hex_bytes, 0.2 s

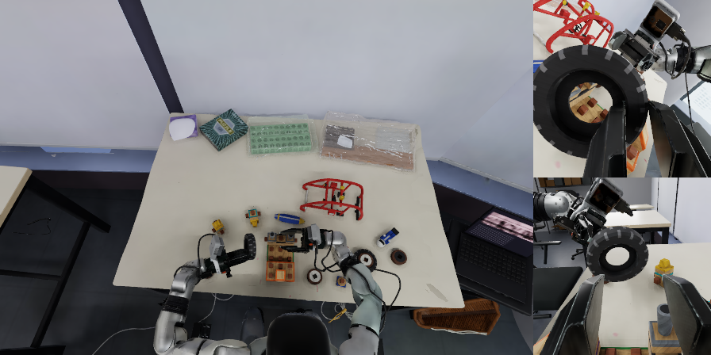R 50 875 247, -100 -9 1, 0 5 100, 42. L -62 872 202, 95 7 31, 29 -60 -74, 16. Camera 1021, 0 88 48, 100 0 0

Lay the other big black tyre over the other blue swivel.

8088077FA8008008007C98068A88DF6748A8889FFF
